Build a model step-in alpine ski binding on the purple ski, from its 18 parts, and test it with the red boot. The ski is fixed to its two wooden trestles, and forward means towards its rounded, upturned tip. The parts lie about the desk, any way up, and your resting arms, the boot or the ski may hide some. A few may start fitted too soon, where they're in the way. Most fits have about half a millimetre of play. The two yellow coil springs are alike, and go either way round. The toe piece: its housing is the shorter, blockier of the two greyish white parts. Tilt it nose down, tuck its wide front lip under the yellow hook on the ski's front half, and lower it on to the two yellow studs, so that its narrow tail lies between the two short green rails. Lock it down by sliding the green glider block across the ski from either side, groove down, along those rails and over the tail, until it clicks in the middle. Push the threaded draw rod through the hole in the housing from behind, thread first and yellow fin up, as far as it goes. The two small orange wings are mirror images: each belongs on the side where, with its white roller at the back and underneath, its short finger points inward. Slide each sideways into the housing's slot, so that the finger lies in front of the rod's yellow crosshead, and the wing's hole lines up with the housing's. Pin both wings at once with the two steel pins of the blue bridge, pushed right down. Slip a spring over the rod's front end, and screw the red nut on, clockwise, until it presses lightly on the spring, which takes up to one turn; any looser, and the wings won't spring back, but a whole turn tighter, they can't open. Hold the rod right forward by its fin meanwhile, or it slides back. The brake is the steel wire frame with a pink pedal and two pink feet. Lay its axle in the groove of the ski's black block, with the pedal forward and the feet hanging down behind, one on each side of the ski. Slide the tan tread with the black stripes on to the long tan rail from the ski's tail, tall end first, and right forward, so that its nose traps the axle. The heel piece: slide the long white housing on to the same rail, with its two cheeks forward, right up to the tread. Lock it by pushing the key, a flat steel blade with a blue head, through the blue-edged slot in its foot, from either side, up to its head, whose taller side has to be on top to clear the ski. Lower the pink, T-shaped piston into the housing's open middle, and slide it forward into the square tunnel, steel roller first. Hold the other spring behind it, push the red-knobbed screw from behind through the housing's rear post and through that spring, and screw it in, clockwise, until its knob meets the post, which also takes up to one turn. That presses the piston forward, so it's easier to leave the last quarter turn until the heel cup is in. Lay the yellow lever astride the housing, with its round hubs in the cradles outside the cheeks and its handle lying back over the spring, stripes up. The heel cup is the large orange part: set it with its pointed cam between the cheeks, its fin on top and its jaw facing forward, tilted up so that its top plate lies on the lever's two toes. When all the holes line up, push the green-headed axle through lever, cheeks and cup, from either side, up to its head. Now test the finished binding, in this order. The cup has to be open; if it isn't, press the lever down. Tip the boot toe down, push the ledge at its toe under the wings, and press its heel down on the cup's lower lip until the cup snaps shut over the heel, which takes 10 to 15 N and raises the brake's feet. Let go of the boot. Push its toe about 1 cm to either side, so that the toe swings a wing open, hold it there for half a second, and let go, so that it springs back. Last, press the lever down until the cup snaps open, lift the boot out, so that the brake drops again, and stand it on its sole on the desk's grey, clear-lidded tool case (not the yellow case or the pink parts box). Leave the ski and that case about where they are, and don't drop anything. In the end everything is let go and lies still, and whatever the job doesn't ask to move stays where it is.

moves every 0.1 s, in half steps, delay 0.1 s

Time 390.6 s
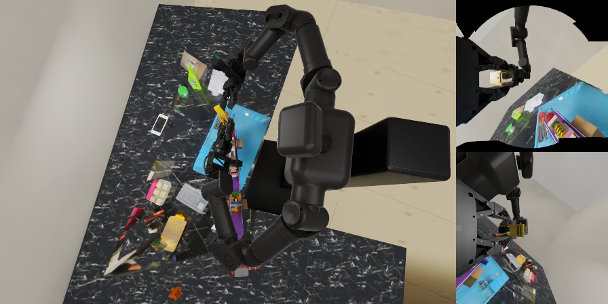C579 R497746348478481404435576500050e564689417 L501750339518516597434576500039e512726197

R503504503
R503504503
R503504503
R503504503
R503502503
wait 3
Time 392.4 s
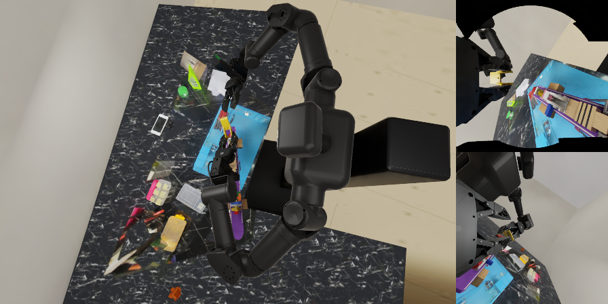C579 R504748349481486403440580500050e568688418 L504762323516550585412546490039e510716190

R541498506503496493500 L501510483491504511500
R535506493504494491500 L502510481490504513500
R552522479510490482500 L500516474487504521500
R554522480510490481500 L504518471485506520500
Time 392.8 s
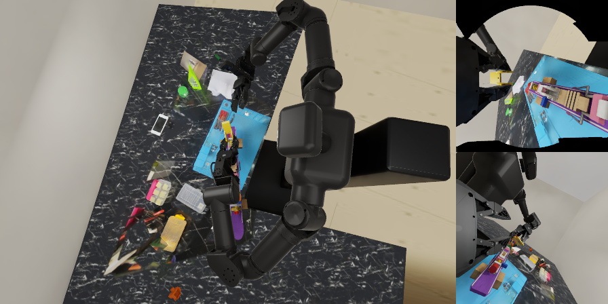C579 R515752347485493401448586502050e577686419 L505766319513559580407535489039e509714189

R547522472512490483500 L505516474485506520500
R543530464513488484500 L501518472484506522500
R543528466511488485500 L503516473486506518500
R540530463511488485500 L503516473486506518500
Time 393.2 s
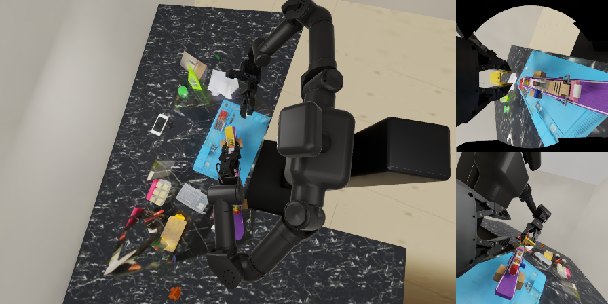C579 R524758341493504400459591506050e580685420 L506770313508568572403522490039e509712188

R540534456513486484500 L502520470484506522500
R540532458513484484500 L503518473485504520500
R537534459514484487500 L504524476488504517500
R537540455516484487500 L506532476488506517500
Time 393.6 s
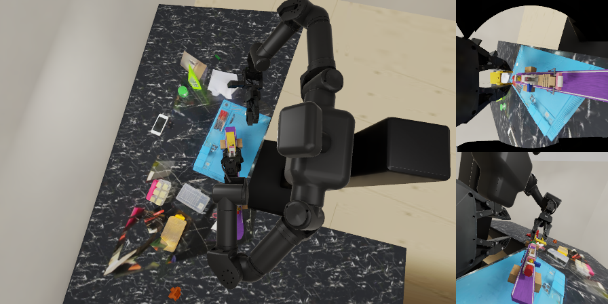C579 R532766333503515401468594513050e575685419 L506774307500576565401507491039e508711189

R536536457513486486500 L506536476487506514500
R535536454514484487500 L507532490493504506500
R534544451517482486500 L503528499
R528536453514484488500 L501528498
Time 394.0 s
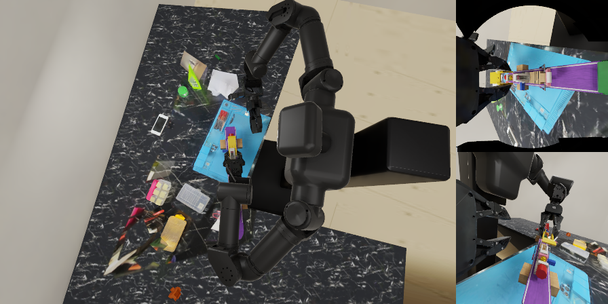C579 R538775325516526405475594522050e563684417 L507781304496579561400500494039e508712189

R521540450514484488500 L501516498
R515544445515484489500 L501506498
R511544448515484491500e427522462
R510526467507490494500
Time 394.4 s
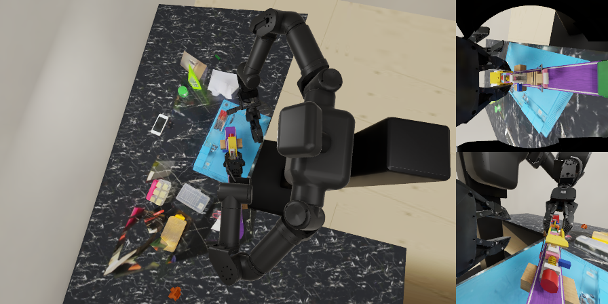C579 R541783315528535411479593530050e549686411 L507783304497580561400501494039e509713189

R499520471504494495500
R495524472506494496500
R495522470505492498500
R497518477505494498500
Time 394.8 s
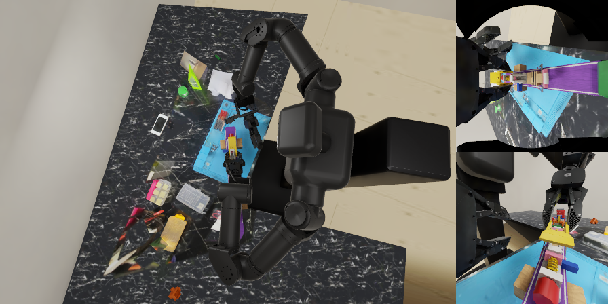C579 R540788310533538413480592533050e541689406 L507783304497579561400501494039e509713189

R497514481
R496512483503498499500
R497510486
R497506488501498498500
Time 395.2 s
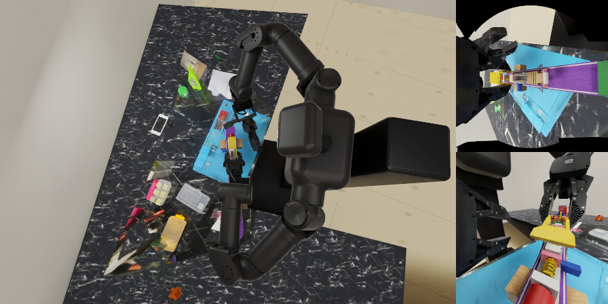C579 R540790307535540415480592535050e537691403 L507783304497580561400501494039e509713189

R498508488503498499500
R498506488
R498506488501498498500
R498506490
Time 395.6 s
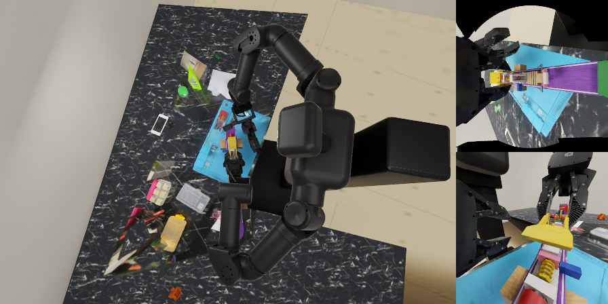C579 R540792305536541416480591536050e535692401 L507783304497580561400501494039e509713189

R499502493
R502500496
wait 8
R485486511494510499500 L492474488500500504500
R469474522487520499500 L482448475501502509500
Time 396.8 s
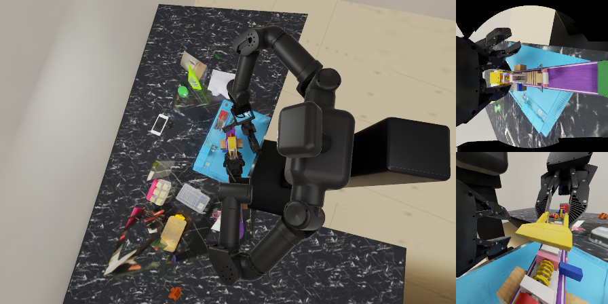C579 R539791305535539415482592534050e536692402 L507782303496580560400500494039e509712188

R469478526489520500500 L479444478502504512500
R469478526489518500500 L467452475502506516500
R467474527487520499500 L456458470501510522500
R467478527489520500500 L452460471501508524500
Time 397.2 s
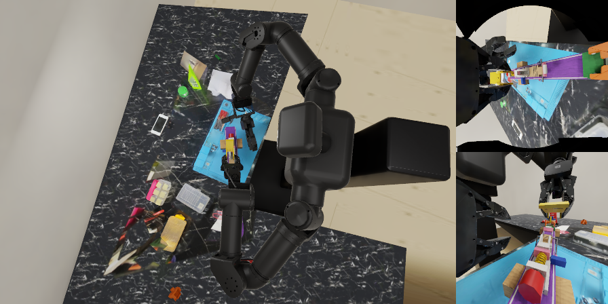C579 R532785309522530407487595527050e543691407 L500773297489578561401488498039e512705182

R463472530487524501500 L456460475502510527500
R457464536482528501500 L453456478501512533500
R454464541481530498500 L459458485500514535500
R455466540481530498500 L464462493500514535500
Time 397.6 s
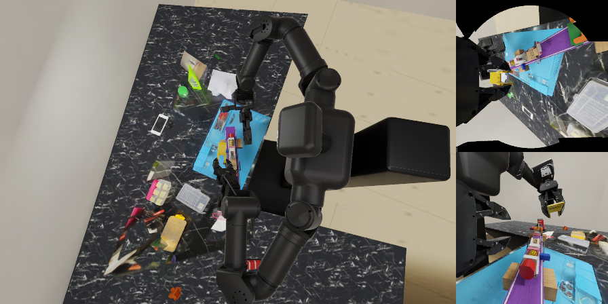C579 R524778316505517402491598517050e551691412 L489764292477574563406466506039e516699176

R455466540481530498500 L470466498499514532500
R455464540481532498500 L472468504499514532500
R455464540481530498500 L475468509501514533500
R458464538481530498500 L479470508501514533500
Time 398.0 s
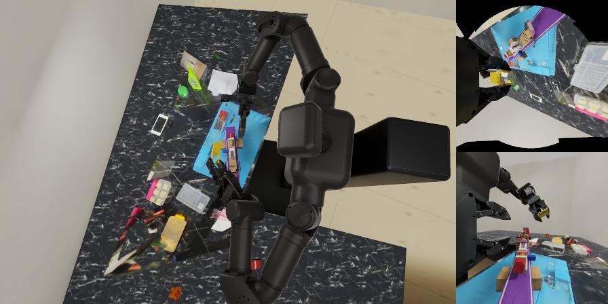C579 R514770323483503402495600504050e559692415 L482757293465566566419443514039e519696173

R456464538483530499500 L480474511501512533500
R458464538481530498500 L481476514500512530500
R457460536480530500500 L483476519500514530500e490486502
R458462537480528500500 L484476522501514533500e484482506
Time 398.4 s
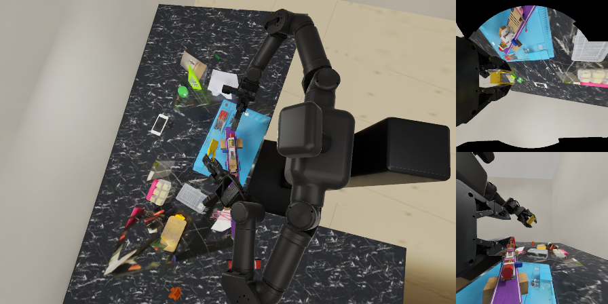C579 R504762331461490408495599491050e565693417 L477752296456556570437425520039e519694173

R458460537480528500500 L482476523500514535500
R458462537481530498500 L485480524499514532500
R458462537479530498500 L482478527498514536500
R461462536480528500500 L483480530498512536500
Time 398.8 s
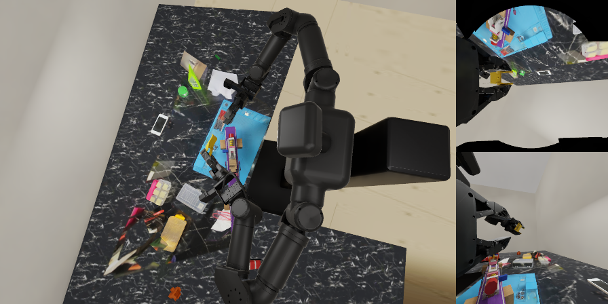C579 R495753339442477421493597477050e569693418 L474747301450543575460411524039e510686179

R479478519489516500500 L488482534498512536500
R498494504 L494484539498514536500e434450578
L503490549497514533500e434470594
L508496553496512529500
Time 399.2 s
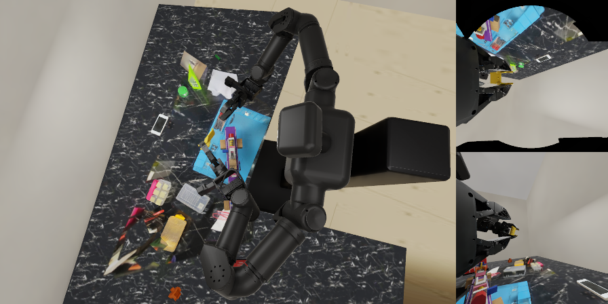C579 R492751342437474427491596473050e570693418 L472743309447530579487405527039e498678193

L511500541498510519500
L510502533501506513500
L506502531501504513500e472494566
L511502531500506511500e474488567
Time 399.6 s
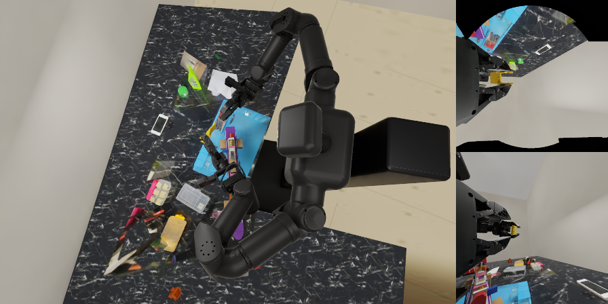C579 R492751342437474427491596473050e571693418 L474744317448524582499404527039e490678205

L508496527500506511500
L504498517499502506500
L505500515500502504500e490490539
L503498512e491484542
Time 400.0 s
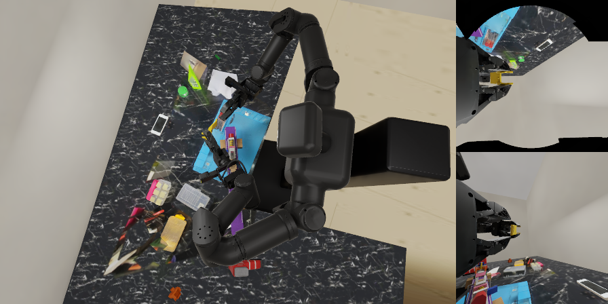C579 R492751342437474427491596473050e571693418 L475744320449521583504404527039e487677214

L501494513499502506500
L501496513499502506500
L503498514499502506500
L502498510e495488533
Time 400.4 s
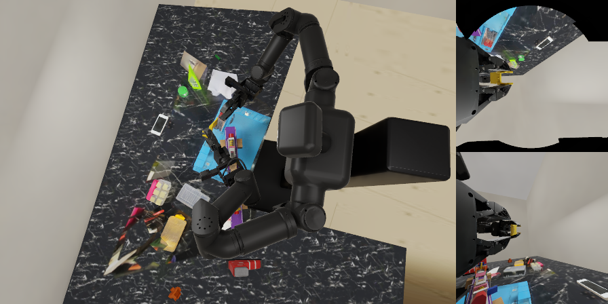C579 R492751342437474427491596473050e571693418 L475744323449520584509404528039e486676220

L502498505e496484524
L499494506
L499496502
L499496502
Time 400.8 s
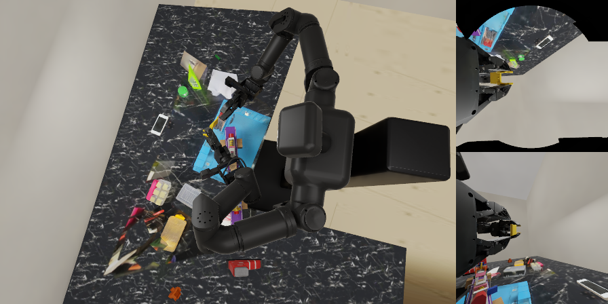C579 R492751342437474427491596473050e570693418 L476744324449519584509404527039e485675223

L499496502
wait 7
R484494487
R472488475
R476486475
R480488481
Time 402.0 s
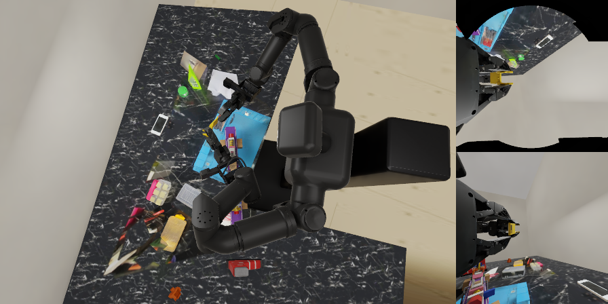C579 R489750339437474427491596474050e568694417 L476744324449519584509404527039e485675223

R480490481
R482488481
R485490485
R486492487
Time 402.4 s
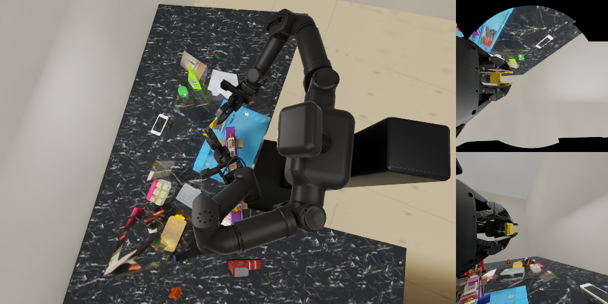C579 R486749335437474427491596474050e566694417 L476744324449519584509404527039e485675223

R491492492
R492492492
R491494492
R488492488
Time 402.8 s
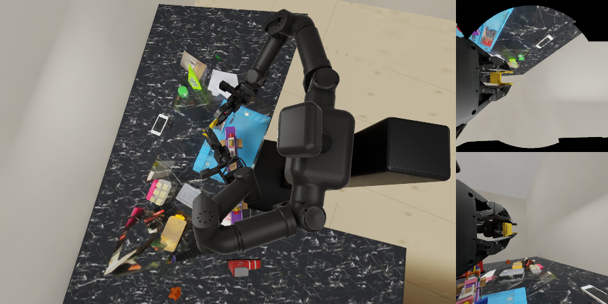C579 R484748334437474427491596474050e565694416 L476744324449519584509404527039e485675223

R489492489
R492494492
R494496498
R496496498
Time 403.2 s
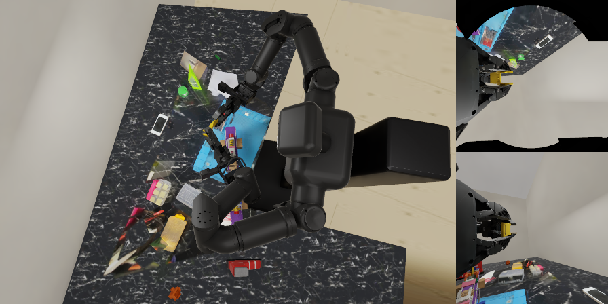C579 R483747333437474427491596473050e564694416 L476744324449519584509404527039e485675223

R498496499
R498496499
R496496500
R496498500
R497498501
R497498501
R497498501
R497498501
R497498501
R497498501
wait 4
R498500499500502500494
R500500500500502500494
R503500497498500499488
R503502499498500499488
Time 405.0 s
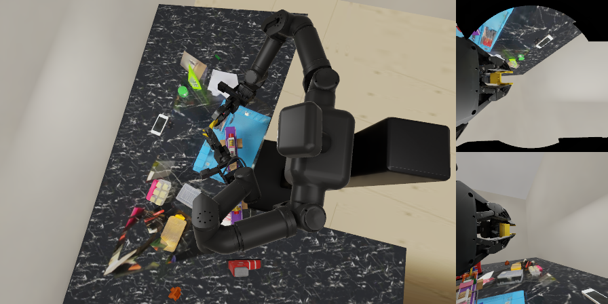C579 R483747333436473428490596473044e563694416 L476744324449519584509404527039e485675223

R503502499500500500488
R503502499500500500488
R501502498500500500488
R501502498500500500494
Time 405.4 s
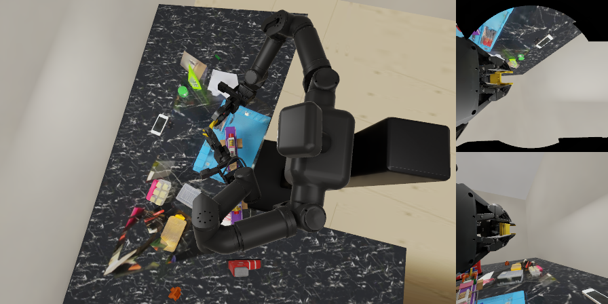C579 R483747333436473428490596473039e563694416 L476743324449519584509404527039e485675223

R503502499500500500494
R503502499500500500494
R503502499500500500504
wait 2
L500500500500500500514
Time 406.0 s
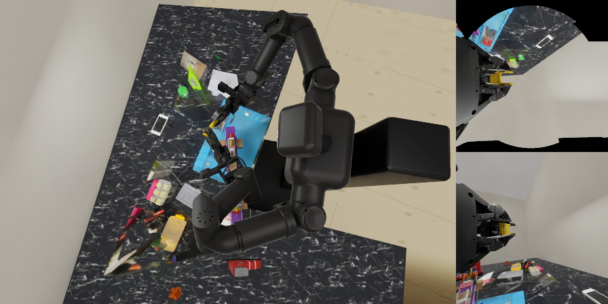C579 R483747333436473428490596473039e563694416 L476744324449519584509404527039e485675223

L501500498500500500513
L501500498500500500510
hold
hold
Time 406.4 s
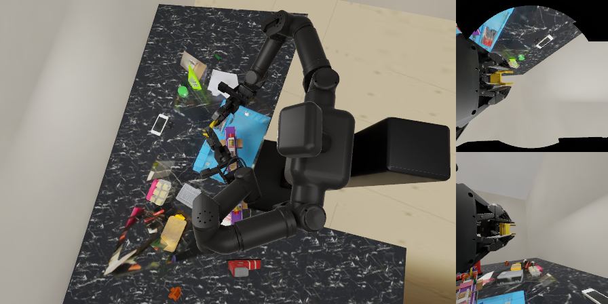C579 R483747333436473428490596473039e563694416 L476744324449519584509404527051e486674223

hold
L508496486
L515492474
L515494474
L508496486
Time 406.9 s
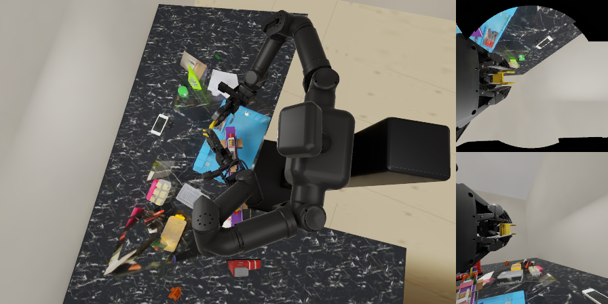C579 R483747333436473428490596473039e563694416 L478743320449519584509404527051e486674221

L507498488e500486504
L508496486e500486504
L509498489
L507498490
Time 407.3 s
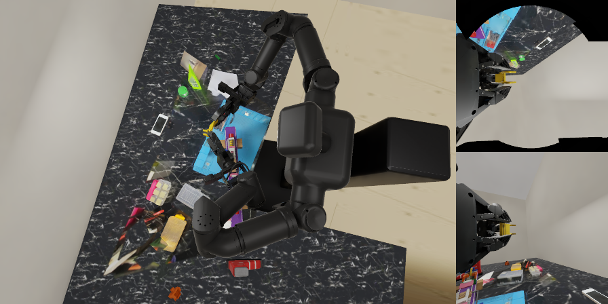C579 R483747333436473428490596473039e563694416 L480742317449519584509404527051e486672221

L506498492
L506498492
L507500490
L505500489
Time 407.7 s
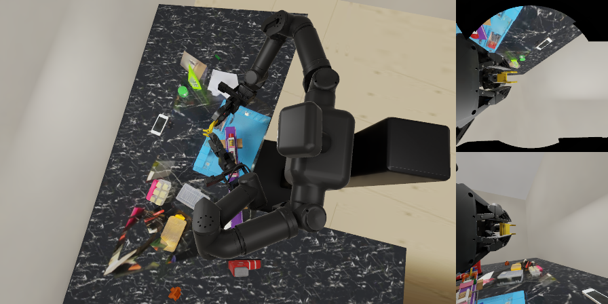C579 R483747333436473428490596473039e563694416 L481742315449519584509404527051e486672220

L502498494e500490504
Le499490506
hold
hold
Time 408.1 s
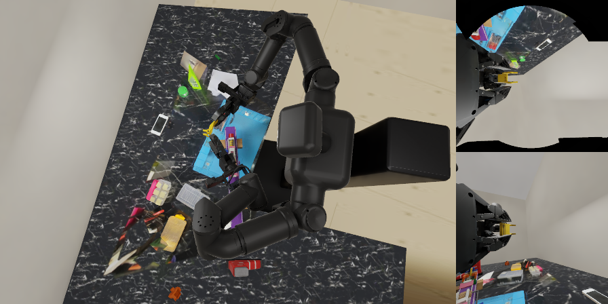C579 R483747333436473428490596473039e564694416 L481741314449519584509404528051e486671220

hold
R523496516506496511500
R549492534512492523500
R536496539512496518500
R533496536513496521500
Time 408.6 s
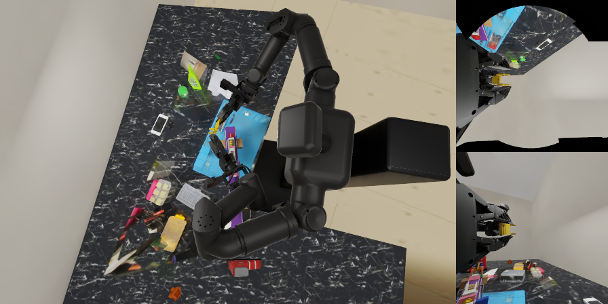C579 R491746336443471423482596478039e568693417 L481741315449519584509404527051e486671220

R543492536515494530500
R541500532519494532500
R534506523519494532500
R529508514517492531500
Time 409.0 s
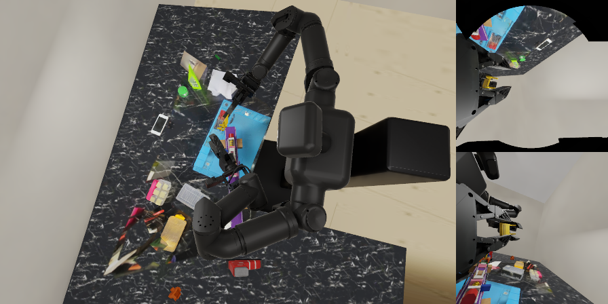C579 R500745341455469416460591488039e572693418 L481741315449519584509404527051e486671220

R529512508517492531500
R524514504517492531500
R524516499517492531500
R521516496517492531500
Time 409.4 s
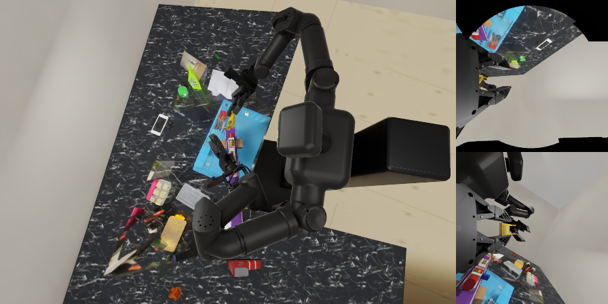C579 R506748342468471410440580496039e572694418 L481741315449519584509404527051e486671220

R520516493518492529500
R517518492517490531500
R513518490517490531500
R511520485517490531500
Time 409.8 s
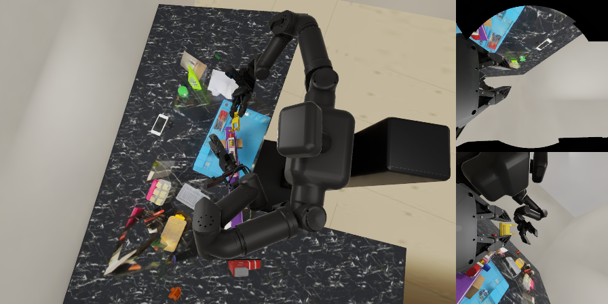C579 R510751339481478404424565500039e569696417 L481741315449519584509404527051e486671220

R509520484517492531500
R507522479517492531500
R505522478517492531500
R502524475517490531500
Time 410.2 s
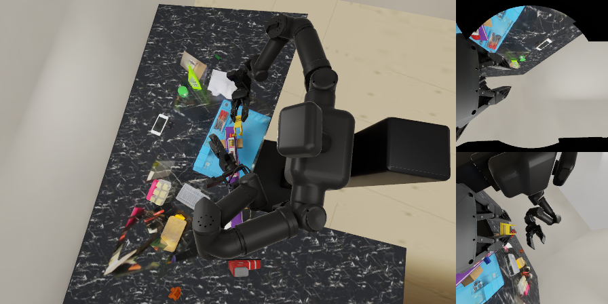C579 R512756335492487401411545502039e565698415 L481741315449519584509404527051e486671220

R500524474516490533500
R494526467516490533500
R491528464517492531500
R483530454515492530500
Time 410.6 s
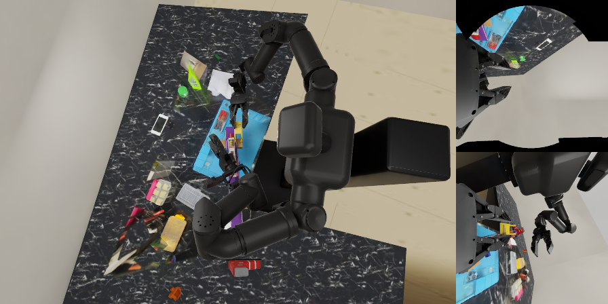C579 R512761328501499400403523499039e558701413 L481741315449519584509404527051e486671220

R475532446516490529500
R480522461511492520500
R481522472506496516500
R480530474505498513500
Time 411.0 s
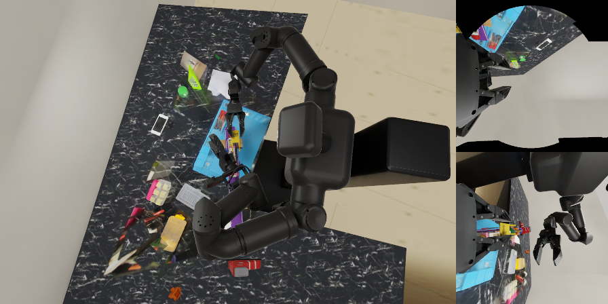C579 R509767320505508400400508496039e551704409 L481741315449519584509404527051e486671220

R486528472504496510500
R487522479505498509500
R489516485503498508500
R493510491502498505500
